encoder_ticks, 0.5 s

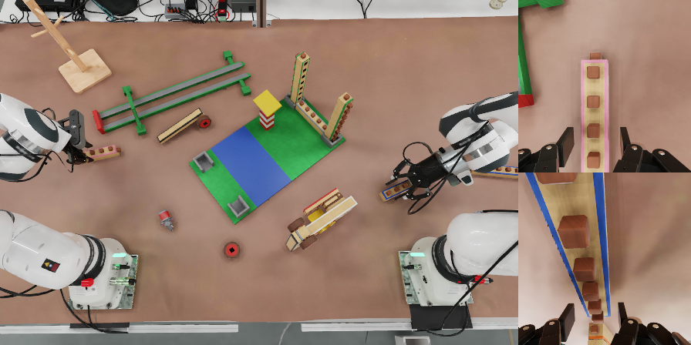R joints -12 -1 6 -168 53 131 14, 219 -427 41, -27 62 -74, -92 -39 0, 52. L joints -24 2 39 -160 -31 160 121, 366 622 47, 5 -15 -99, -97 -24 -2, 53. Camera -87 15 1036, 35 1 -94, -1 -100 -1
1906,2040,2116,137,2647,3533,2210,52,1778,2067,2488,231,1692,3864,3429,53

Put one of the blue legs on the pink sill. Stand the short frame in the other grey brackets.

1928,2079,2142,136,2706,3575,2180,53,1782,2150,2446,265,1568,3872,3516,53
